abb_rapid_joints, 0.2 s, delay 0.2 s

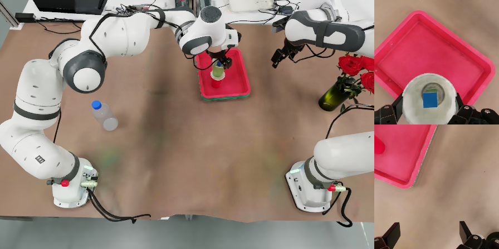R joints 4 -14 12 -136 4 122 -18, 443 -396 261, 0 0 -100, 52 -85 0, 88. L joints -38 44 -26 -74 29 131 -25, 496 -130 195, 24 -22 -95, -69 -73 -1, 72. Camera -239 5 1034, 43 2 -90, 2 -100 -1
T_ROB_R: MoveAbsJ [3.8,-14.0,11.8,-135.9,3.7,122.1,-17.5], vmax, fine, tool0;
T_ROB_R: g_MoveTo 87.6;
T_ROB_L: MoveAbsJ [-37.7,44.3,-25.8,-73.5,29.0,130.5,-25.2], vmax, fine, tool0;
T_ROB_L: g_MoveTo 72.3;

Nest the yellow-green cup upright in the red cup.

T_ROB_R: g_MoveTo 87.5;
T_ROB_L: MoveAbsJ [-37.3,44.9,-25.2,-76.6,30.0,135.1,-26.5], vmax, fine, tool0;
T_ROB_L: g_MoveTo 32.6;
